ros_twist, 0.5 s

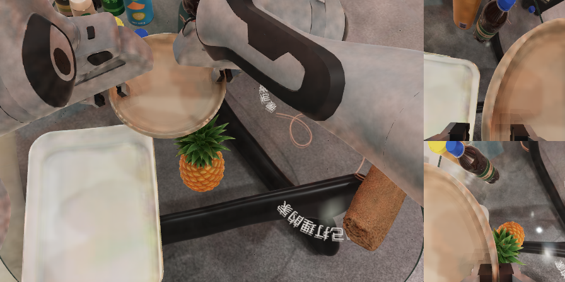R 619 -116 313, 0 37 -93, -1 -93 -37, 5. L 618 69 316, 0 -37 -93, 0 -93 37, 32. Camera 160 3 1001, 45 -10 -89, -21 -98 0

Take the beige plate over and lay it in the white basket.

right_twist: {linear: {x: 0.001, y: 0.001, z: 0.001}, angular: {x: 0.00, y: 0.00, z: 0.00}}
right_gripper: {position: 0.000}
left_twist: {linear: {x: 0.000, y: 0.001, z: 0.000}, angular: {x: 0.00, y: 0.00, z: 0.00}}
left_gripper: {position: 0.032}
